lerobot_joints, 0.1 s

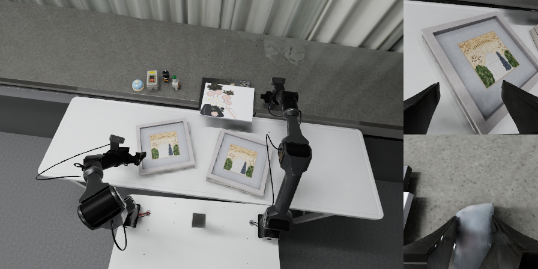R joints -1 128 -114 0 38 -1, 591 -321 127, 65 -3 -76, -4 -100 0, 40. L joints 41 74 -25 -59 51 88, 244 304 109, 59 -37 -72, -29 -93 25, 85. Camera -110 6 1001, 46 1 -89, 7 -100 2
{"right_j1.pos": -0.8, "right_j2.pos": 128.1, "right_j3.pos": -113.6, "right_j4.pos": -0.1, "right_j5.pos": 38.0, "right_j6.pos": -1.3, "right_grip.pos": 40, "left_j1.pos": 41.5, "left_j2.pos": 73.8, "left_j3.pos": -25.4, "left_j4.pos": -58.9, "left_j5.pos": 51.1, "left_j6.pos": 88.1, "left_grip.pos": 86}

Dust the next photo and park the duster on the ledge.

{"right_j1.pos": 1.1, "right_j2.pos": 118.3, "right_j3.pos": -99.6, "right_j4.pos": -0.4, "right_j5.pos": 34.8, "right_j6.pos": -2.1, "right_grip.pos": 0, "left_j1.pos": 41.5, "left_j2.pos": 73.8, "left_j3.pos": -25.4, "left_j4.pos": -58.9, "left_j5.pos": 51.1, "left_j6.pos": 88.1, "left_grip.pos": 85}
